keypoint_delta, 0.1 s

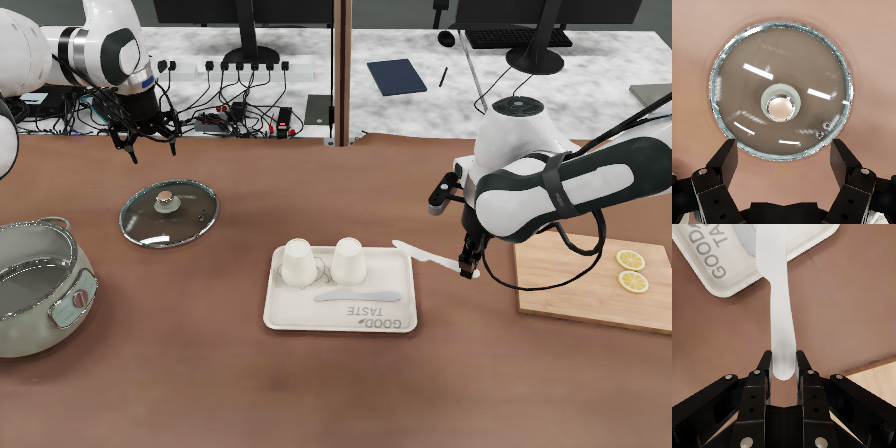R 252 740 627, 0 100 0, 51 0 86, 25. L -400 700 914, 1 100 0, 93 0 36, 78. Camera 874, 0 71 71, 100 0 0

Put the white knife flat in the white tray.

R410518498519500519484500481 L500500500504500502496500498
